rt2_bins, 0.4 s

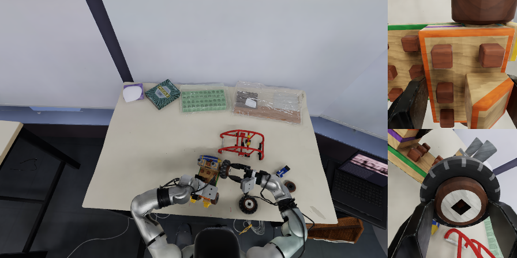R 335 -86 164, 32 90 -28, 64 1 77, 51. L 258 36 126, 7 -33 -94, -95 28 -16, 63. Camera 71 60 1021, 48 2 -88, 4 -100 0

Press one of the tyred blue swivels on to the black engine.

0 129 128 128 128 128 128 135 128 128 128 128 128 129 97
